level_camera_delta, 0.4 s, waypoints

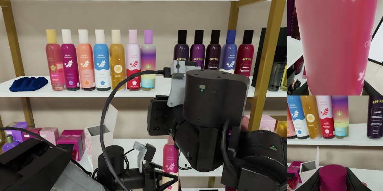R 41 144 392, -23 -1 97, 97 8 23, 25. L 82 410 472, 98 3 18, 18 -32 -93, 46. Camera 498, 0 32 95, 100 0 0

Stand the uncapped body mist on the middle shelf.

R544547487477469483475 L596493581528486500455
